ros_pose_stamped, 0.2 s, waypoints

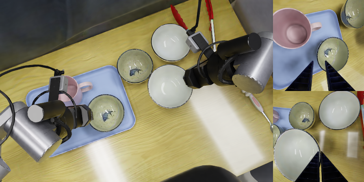R 367 -242 127, 36 32 -87, 20 -94 -26, 6. L 383 71 107, 23 -34 -91, -32 -91 26, 30. Camera 167 -5 1014, 23 -10 -97, -38 -93 0
right_pose: {position: {x: 0.3674, y: -0.2425, z: 0.1268}, orientation: {x: -0.966, y: -0.071, z: -0.199, w: 0.152}}
right_gripper: {position: 0.0061}
left_pose: {position: {x: 0.3833, y: 0.0706, z: 0.1071}, orientation: {x: 0.967, y: -0.142, z: 0.144, w: 0.155}}
left_gripper: {position: 0.0296}

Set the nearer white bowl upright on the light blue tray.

right_pose: {position: {x: 0.3673, y: -0.2426, z: 0.1267}, orientation: {x: -0.965, y: -0.071, z: -0.199, w: 0.152}}
right_gripper: {position: 0.0000}
left_pose: {position: {x: 0.3838, y: 0.0475, z: 0.1344}, orientation: {x: 0.967, y: -0.139, z: 0.148, w: 0.154}}
left_gripper: {position: 0.0297}
